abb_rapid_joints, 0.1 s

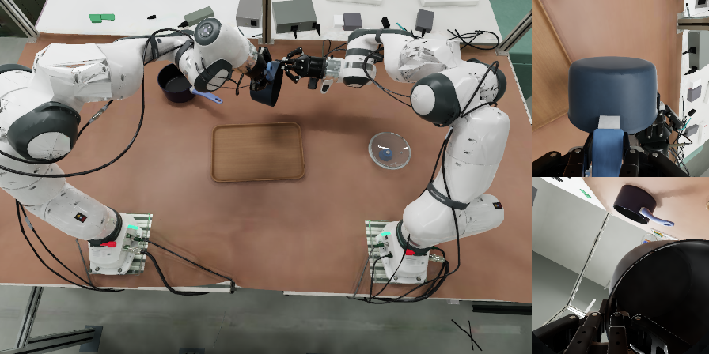R joints 10 34 13 -106 108 110 10, 594 -55 275, 9 100 3, -90 10 -42, 8. L joints -25 11 -24 -113 5 156 -124, 475 -24 338, 35 -41 -84, 86 -22 47, 36. Camera -224 -22 1153, 38 0 -93, 2 -100 1
T_ROB_R: MoveAbsJ [10.2,34.2,13.2,-105.8,108.0,109.7,10.0], vmax, fine, tool0;
T_ROB_R: g_MoveTo 7.9;
T_ROB_L: MoveAbsJ [-25.1,10.5,-23.7,-112.6,5.2,155.8,-123.6], vmax, fine, tool0;
T_ROB_L: g_MoveTo 35.6;

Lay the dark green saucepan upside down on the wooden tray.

T_ROB_R: MoveAbsJ [10.4,34.4,13.2,-105.6,107.7,109.6,10.3], vmax, fine, tool0;
T_ROB_R: g_MoveTo 24.4;
T_ROB_L: MoveAbsJ [-24.9,10.0,-23.8,-113.0,4.7,155.8,-123.2], vmax, fine, tool0;
T_ROB_L: g_MoveTo 0.3;
